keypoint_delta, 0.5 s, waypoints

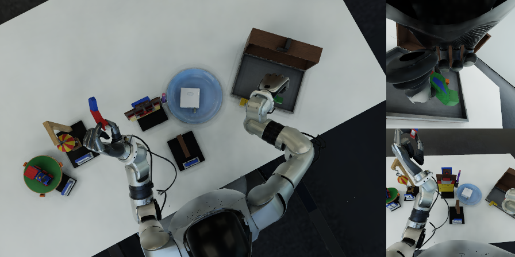R 242 1282 201, 23 97 -12, -44 -1 -90, 26, tips -5 -71 136, -6 -111 134, 5 -76 88, 19 -80 86, 30 -85 75. L -206 977 78, 6 -59 81, -67 -62 -40, 11, tips 0 83 132, -3 107 131, 7 79 84, 22 81 85, 36 82 77. Camera 1339, 0 100 7, 100 0 0

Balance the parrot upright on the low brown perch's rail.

R382434535376498542410503585m500500500l500500500 L494500489505507504490493495t500500500l500500500
